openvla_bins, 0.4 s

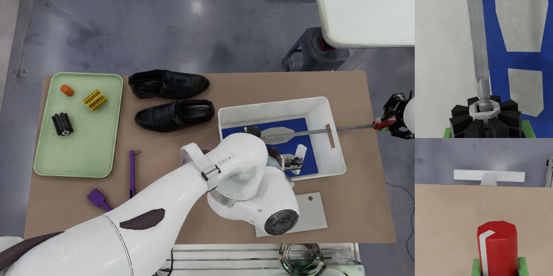R 545 -43 778, -5 23 97, 12 97 -23, 29. L 127 1 772, -5 -47 88, 8 88 47, 49. Camera 847, 0 -23 -97

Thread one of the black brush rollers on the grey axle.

126 129 128 128 128 128 0 144 126 129 128 128 128 30
